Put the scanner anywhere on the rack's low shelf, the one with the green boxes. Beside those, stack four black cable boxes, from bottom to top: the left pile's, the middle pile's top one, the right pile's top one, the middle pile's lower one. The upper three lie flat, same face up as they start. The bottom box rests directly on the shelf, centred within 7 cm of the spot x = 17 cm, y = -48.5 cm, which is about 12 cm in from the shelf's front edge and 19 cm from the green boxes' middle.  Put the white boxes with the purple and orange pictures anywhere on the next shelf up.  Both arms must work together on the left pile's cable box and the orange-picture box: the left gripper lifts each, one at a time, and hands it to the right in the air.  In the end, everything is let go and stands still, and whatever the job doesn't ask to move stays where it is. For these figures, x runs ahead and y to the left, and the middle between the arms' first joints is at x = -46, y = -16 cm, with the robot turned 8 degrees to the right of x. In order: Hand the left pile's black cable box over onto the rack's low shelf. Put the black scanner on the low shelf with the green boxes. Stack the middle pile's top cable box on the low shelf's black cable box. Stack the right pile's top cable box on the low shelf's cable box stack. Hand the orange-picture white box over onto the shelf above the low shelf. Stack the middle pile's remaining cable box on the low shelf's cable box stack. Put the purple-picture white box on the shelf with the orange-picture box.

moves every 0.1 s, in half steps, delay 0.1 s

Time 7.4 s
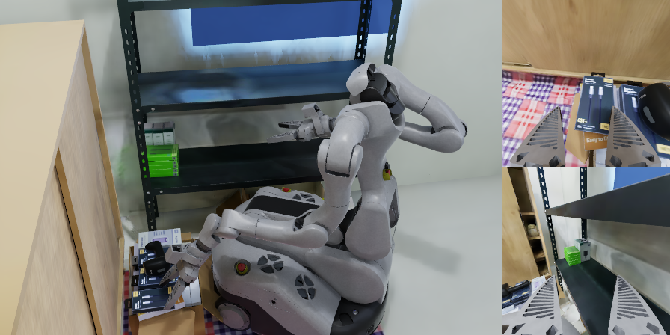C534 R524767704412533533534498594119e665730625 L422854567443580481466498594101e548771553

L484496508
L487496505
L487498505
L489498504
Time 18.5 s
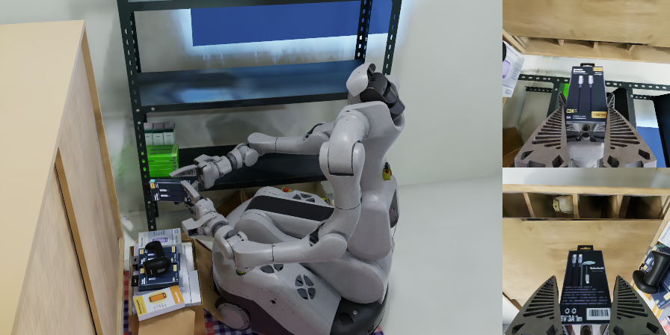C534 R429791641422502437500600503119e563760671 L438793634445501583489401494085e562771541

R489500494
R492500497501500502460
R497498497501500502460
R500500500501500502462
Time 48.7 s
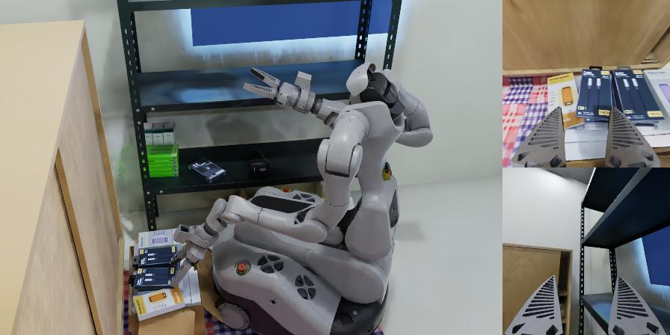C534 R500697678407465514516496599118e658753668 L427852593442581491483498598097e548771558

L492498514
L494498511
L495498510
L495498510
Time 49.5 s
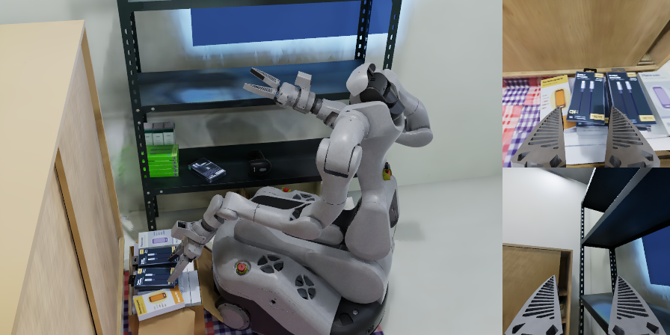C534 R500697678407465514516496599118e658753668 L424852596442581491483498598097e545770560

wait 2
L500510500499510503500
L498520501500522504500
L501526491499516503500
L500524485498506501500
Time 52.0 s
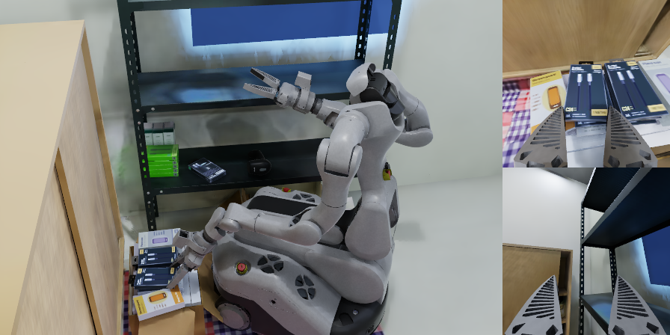C534 R500697678407465514516496599118e658753668 L424859596440580497493499600089e544770555

L503436501
L507438506
L512438530503504501490
L518438551503510503490
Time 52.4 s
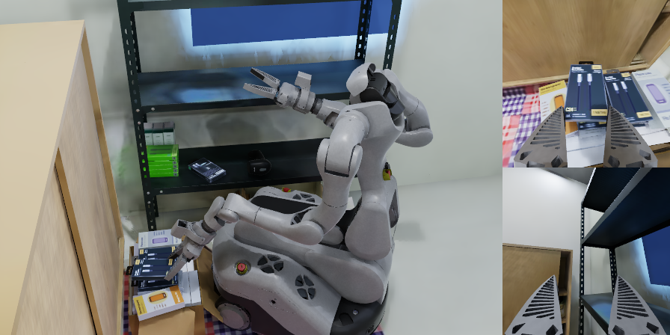C534 R500697678407465514516496599118e658753668 L424846597439579497493499600089e546770556

L525440576503514503490
L528440583501516504490
L529440592502516506490
L529440590502516506490
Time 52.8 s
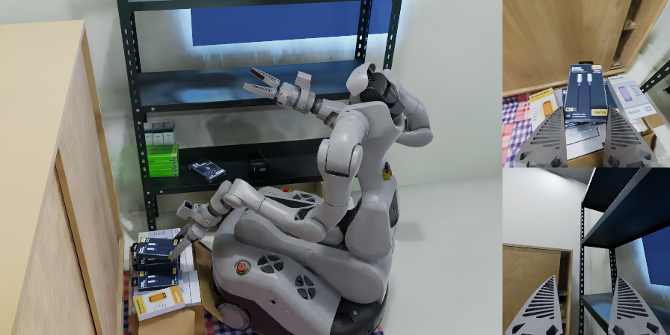C534 R500697678407465514516496599118e658753668 L428833614436577505504498600089e547771560

L528440588501516504490
L525438585501516504490
L519444576502514506490
L519454566502514506490
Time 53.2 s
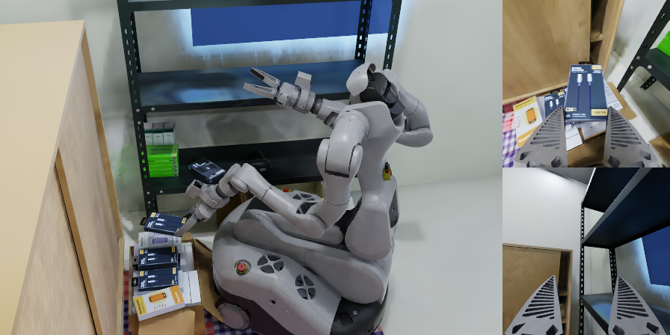C534 R500697678407465514516496599118e658753668 L434822632435575513516497599089e547770564

L518462557500512504490
L521466558499514503490
L522468562501516502490
L521470558501516502490
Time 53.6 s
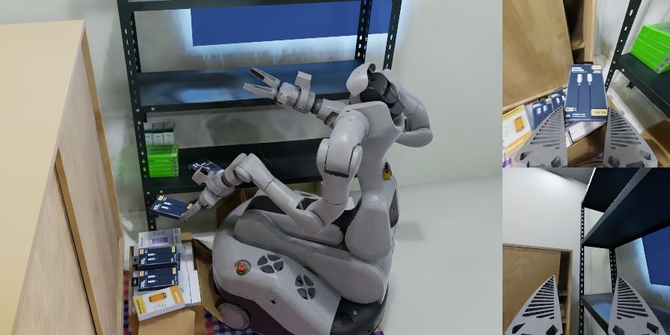C534 R500697678407465514516496599118e658753668 L438816643435573519526498597089e546770568

L525474563503518501490
L531478569503520501490
L530480566503520501490
L531486563501522502490
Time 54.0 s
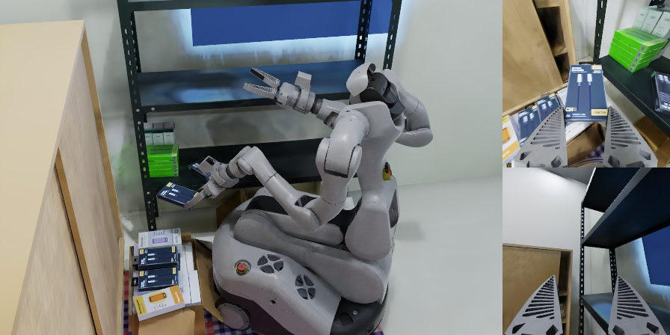C534 R500697678407465514516496599118e658753668 L443812656437572528538497593089e543769569

L534488564500524500490
L536492563500524500490
L536494563500524500490e460488492
L536498565500524500490e453486490
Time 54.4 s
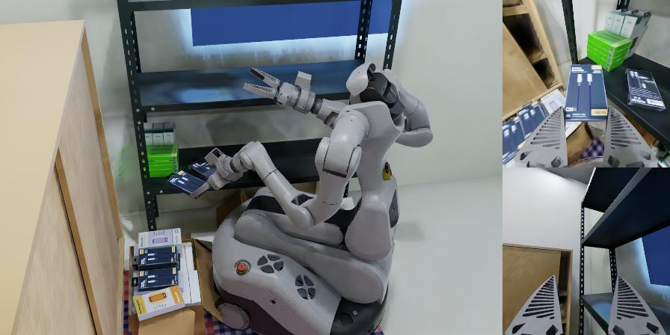C534 R500697678407465514516496599118e658753668 L451810671443572539553497584089e538767569

L525496553498520501490
L513496534500514500490
L516498530500512500490
L518500529500512500490
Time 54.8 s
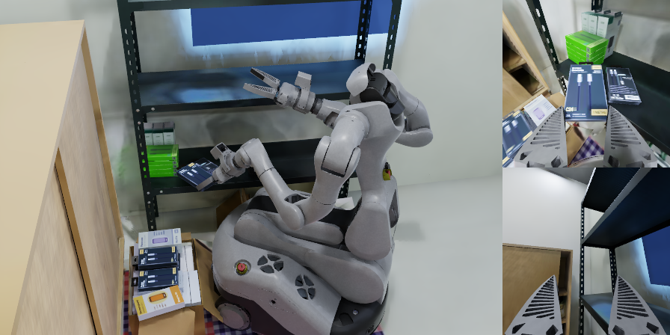C534 R500697678407465514516496599118e658753668 L455809679446572544562498578089e531765569

L521498531501512497490e470486495
L514498525501510497490e467486492
L504496516499506503490
L503498514501506502490
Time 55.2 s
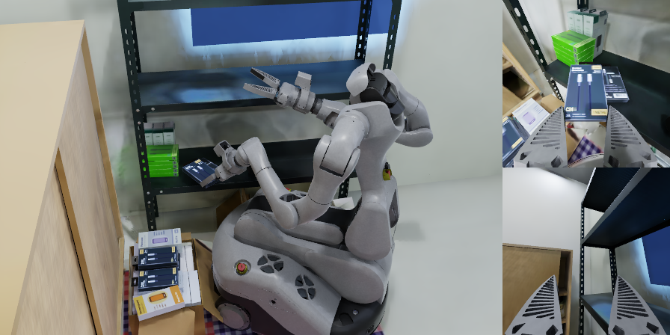C534 R500697678407465514516496599118e658753668 L458809684450572548568498574089e527763568

L507498512
L506500510500504500490
L510498515499506498490e474486495
L510498513e469484493
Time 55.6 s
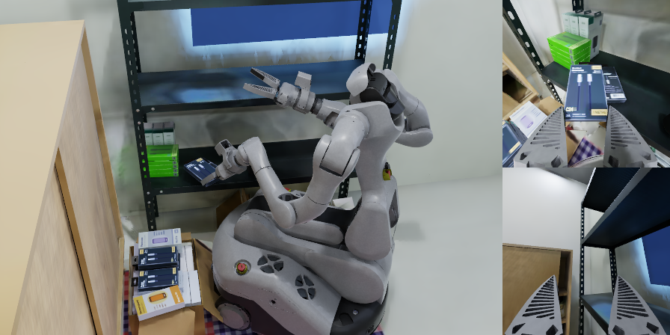C534 R500697678407465514516496599118e658753668 L460809687453572550571497571089e525762568

L496496506501502502490
L499498503
hold
L503498503
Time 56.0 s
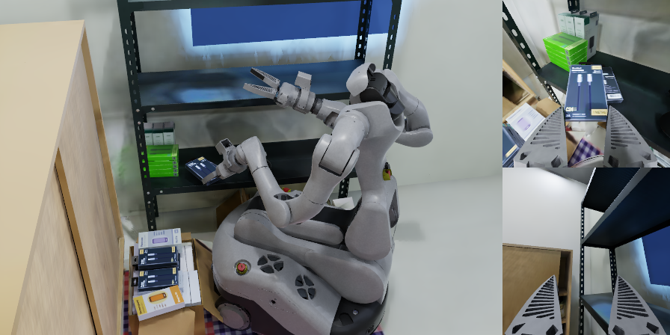C534 R500697678407465514516496599118e658753668 L459809687452572550571498570089e522760569

L504498505
L504498505
L503498503
L503500503
L505500502
L505500502
L505500502
L503498503
L503498503
L503500503
L504502533499500496490
L505504562495498493490
L502498572495496493490
L499494569496496495490
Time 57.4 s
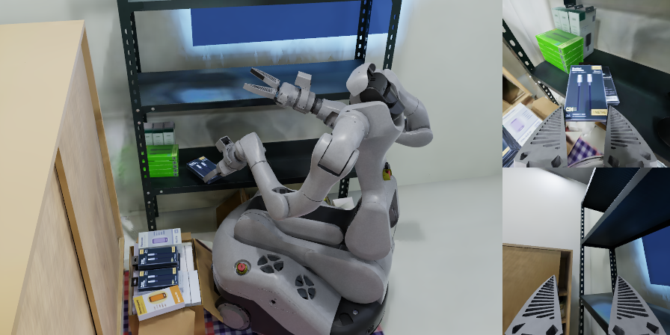C534 R500697678407465514516496599118e658753668 L460811696454575548570497571088e520757576

L498496561497498497490
L499496552497498497490
L499496541
L498496529e482472524
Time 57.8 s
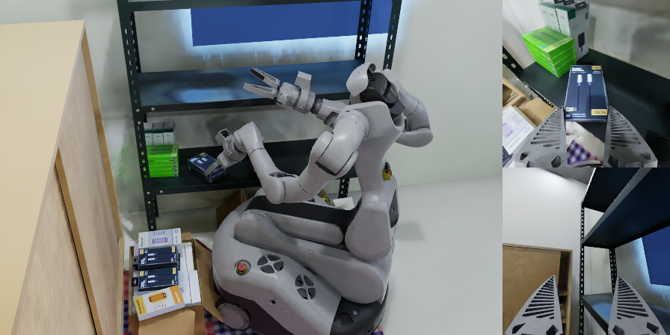C534 R500697678407465514516496599118e658753668 L460811706456577545569497572088e518751587

L498504518499500498490e481480512
L491512506
L496512506
L501510508
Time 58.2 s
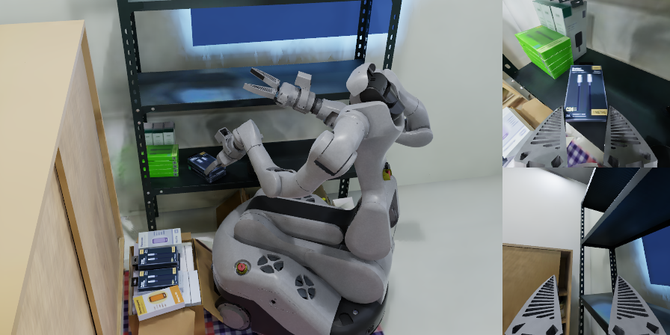C534 R500697678407465514516496599118e658753668 L460813708456578545569497572088e516748590

L500508506
L500508504
L499510503
L498510501
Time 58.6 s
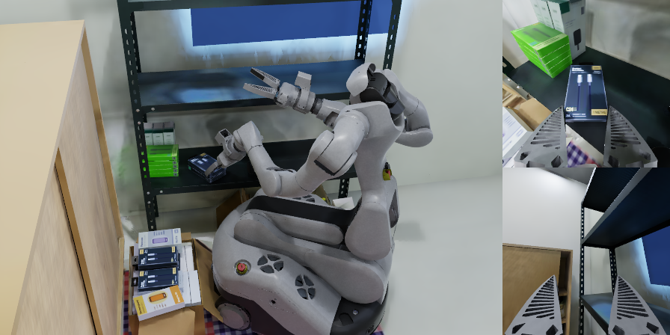C534 R500697678407465514516496599118e658753668 L460815709456578545569497572088e516748590

L497506499
Le491494499
Le491494499
L497500497
